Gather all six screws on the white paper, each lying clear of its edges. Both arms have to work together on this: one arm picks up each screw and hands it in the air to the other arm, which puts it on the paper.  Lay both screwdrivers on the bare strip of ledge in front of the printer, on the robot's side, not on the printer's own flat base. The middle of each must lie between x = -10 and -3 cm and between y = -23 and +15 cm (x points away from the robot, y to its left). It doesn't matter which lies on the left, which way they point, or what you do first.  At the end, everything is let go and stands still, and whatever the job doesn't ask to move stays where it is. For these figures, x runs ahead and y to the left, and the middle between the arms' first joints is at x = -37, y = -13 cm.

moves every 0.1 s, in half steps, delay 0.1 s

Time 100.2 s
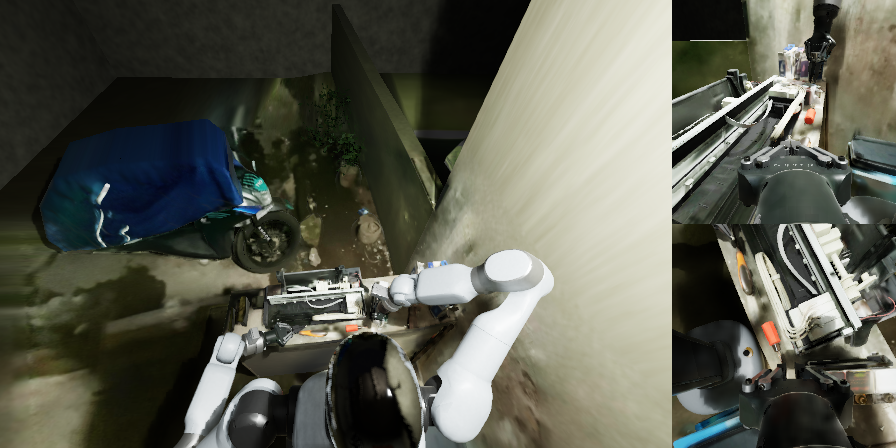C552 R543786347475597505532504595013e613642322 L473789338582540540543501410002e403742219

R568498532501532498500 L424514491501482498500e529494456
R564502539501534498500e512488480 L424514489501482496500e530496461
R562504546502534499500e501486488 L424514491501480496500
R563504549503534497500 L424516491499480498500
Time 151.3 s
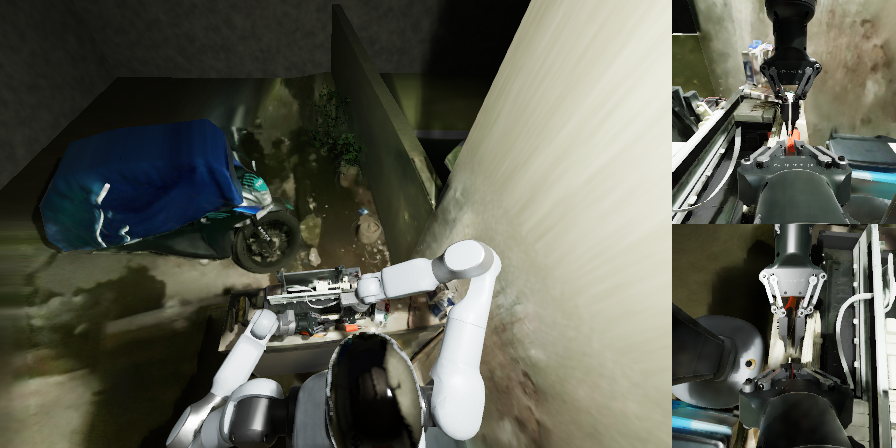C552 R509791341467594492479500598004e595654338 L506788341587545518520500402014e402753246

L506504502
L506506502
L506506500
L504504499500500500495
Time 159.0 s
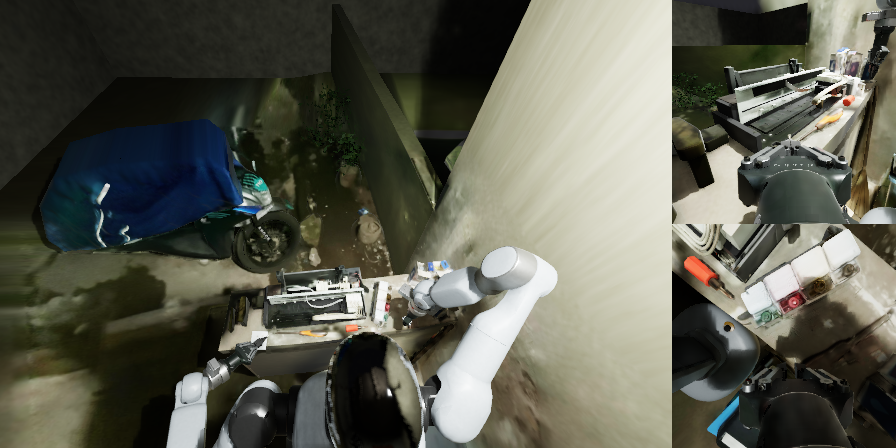C552 R581798344497600500570502571013e609638322 L435797330566534568572500430001e413735201

R522534496499508496500 L462554481
R512516501 L477536485
R506506500 L484524491
R503502503 L487518494
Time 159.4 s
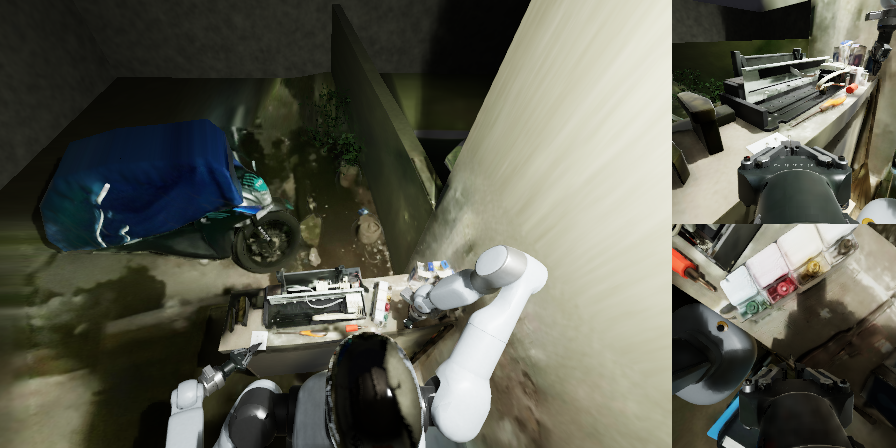C552 R584804343499600500573500568013e609643325 L429805327565534568573500431001e414737202

R503502503 L491514495500498500514
R504502501 L495508496500498500514
L498502499500500500511
L498502499
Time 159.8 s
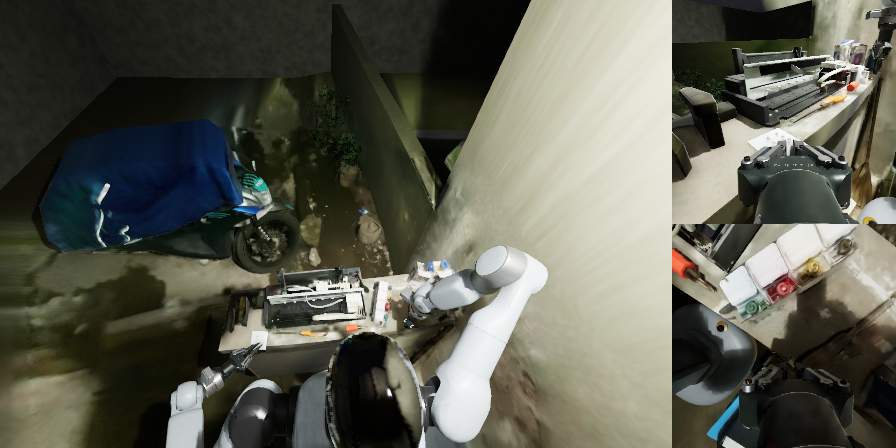C552 R584804343499600500573500568013e609643325 L428807326564534569573500432012e414738203

hold
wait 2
L495494496
L493486494
L491476493
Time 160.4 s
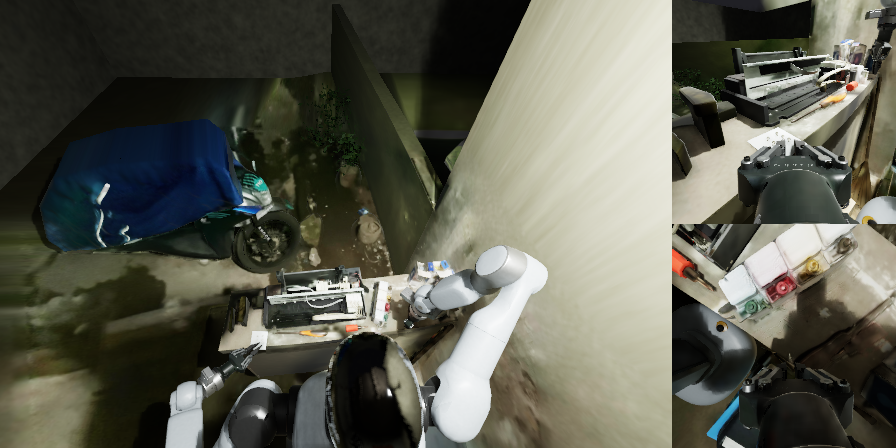C552 R584804343500600500573500568013e610643325 L427806326565534568573500431014e414738203

Re509504496 L493474494
Re512504495 L493476494
L493480494
R495498503 L495482496
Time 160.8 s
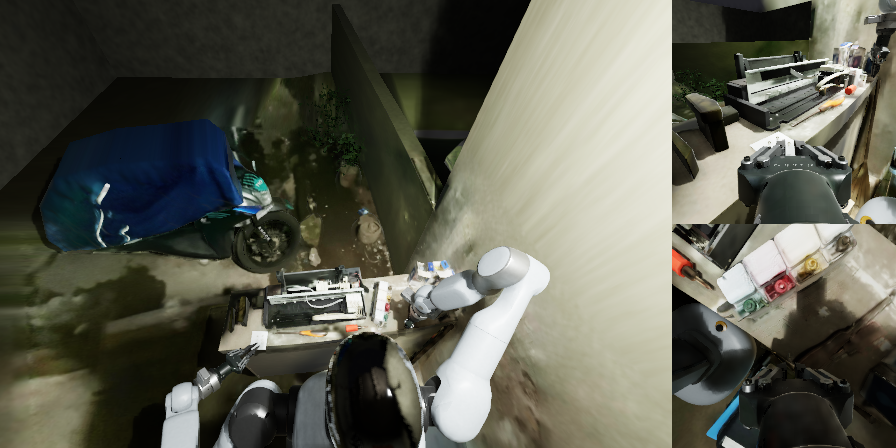C552 R585804343500600500574500568013e611644325 L426803325564534568573500431014e414735201

R498498501 L497488497
L497488497
L497488497
L497486497
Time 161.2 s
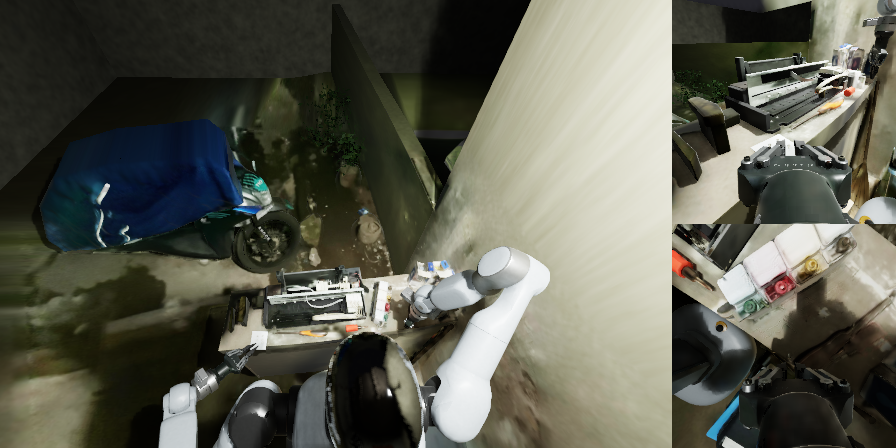C552 R585804343500600500574500568013e611644325 L425800324564534568573500431014e413734200

L497486497
L498492499
L500496500
hold
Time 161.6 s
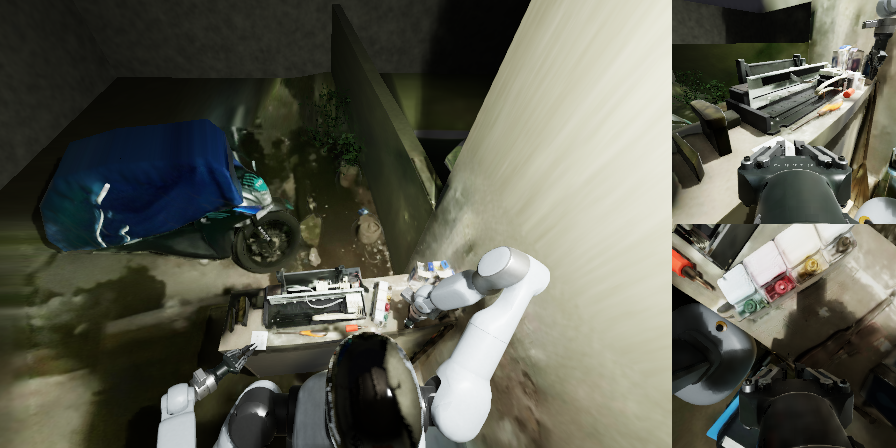C552 R585804343500600500574500568013e611644325 L425799323564534568573500431014e413733199

hold
R495508503500496500500
R493516502500492500500
R496514501500492500500
R498512499
R498514501
